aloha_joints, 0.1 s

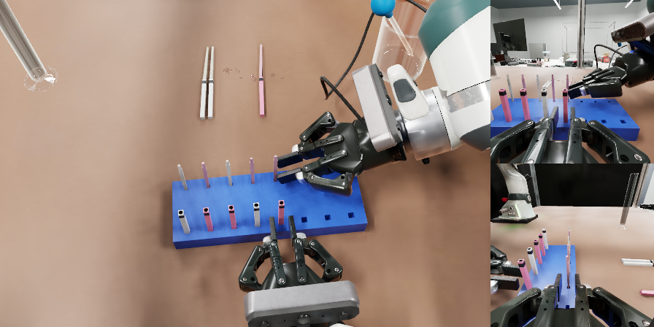R joints -22 70 63 -120 65 169 -153, 395 -12 57, -13 92 -38, 99 14 0, 22. L joints -105 55 21 -104 70 109 -152, 302 -8 54, 98 13 -16, 13 -99 0, 22. Camera 6 0 706, 52 6 -85, 5 -100 -5
[-1.835, 0.955, 0.371, -1.818, 1.218, 1.911, -2.657, 0.25, -0.382, 1.230, 1.103, -2.086, 1.133, 2.943, -2.673, 0.26]

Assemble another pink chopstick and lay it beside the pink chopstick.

[-1.834, 0.969, 0.387, -1.812, 1.223, 1.931, -2.661, 0.25, -0.368, 1.265, 1.112, -2.068, 1.107, 2.971, -2.664, 0.25]
